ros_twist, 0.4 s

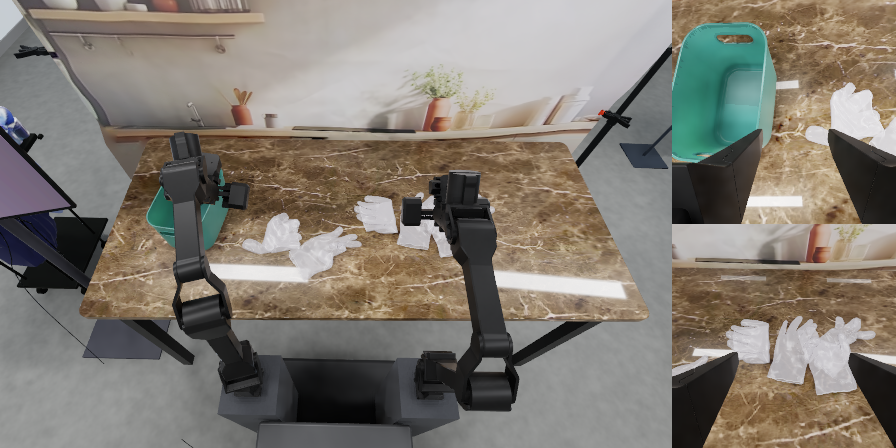R 352 -225 289, 76 -1 -65, 0 -100 2, 86. L 391 318 257, 50 7 -86, -6 -99 -11, 51. Camera -174 15 984, 56 0 -83, 1 -100 1

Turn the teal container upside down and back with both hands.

right_twist: {linear: {x: 0.000, y: 0.000, z: 0.000}, angular: {x: 0.00, y: 0.00, z: 0.00}}
right_gripper: {position: 0.086}
left_twist: {linear: {x: 0.021, y: 0.130, z: -0.105}, angular: {x: -0.06, y: 0.39, z: -0.12}}
left_gripper: {position: 0.052}
